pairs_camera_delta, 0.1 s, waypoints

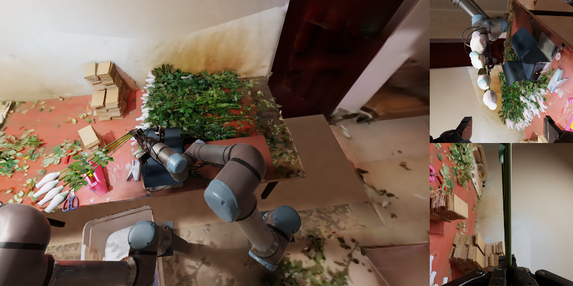R -392 -49 918, -79 -46 41, 0 -67 -74, 7. L -753 240 711, 62 -53 57, -18 62 77, 88. Camera 1103, -2 -53 -85

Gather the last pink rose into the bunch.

R: position x=-1 y=-1 z=+3 rotation rx=+0.4 ry=-0.1 rz=-0.2 grip=-7 | L: position x=+0 y=+0 z=+0 rotation rx=+0.1 ry=+0.2 rz=-0.1
